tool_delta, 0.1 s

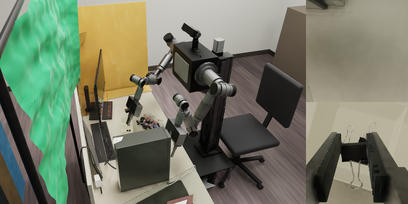R -174 1195 1484, -34 91 -26, -41 10 91, 19. L 94 1145 1176, -24 96 -10, -36 1 93, 92. Camera 1274, 0 56 83, 100 0 0

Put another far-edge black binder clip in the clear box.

R517492514493505521494 L500500500500500500500
